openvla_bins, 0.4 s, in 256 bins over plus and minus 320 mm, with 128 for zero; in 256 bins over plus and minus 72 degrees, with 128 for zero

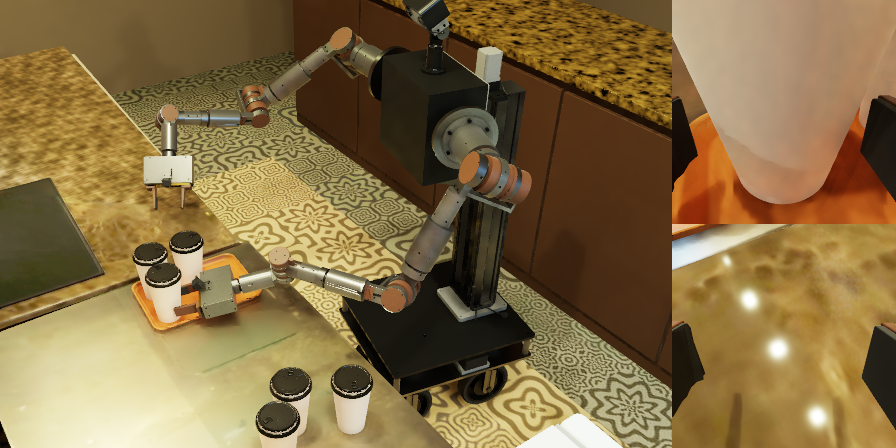R -499 -58 2287, 4 98 -18, -100 3 -5, 72. L -407 201 1991, -97 25 -3, -17 -56 81, 71. Base. Camera 1338, 0 -83 -56

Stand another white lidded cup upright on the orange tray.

128 128 128 128 128 128 255 134 123 126 128 128 128 254 128 128 128
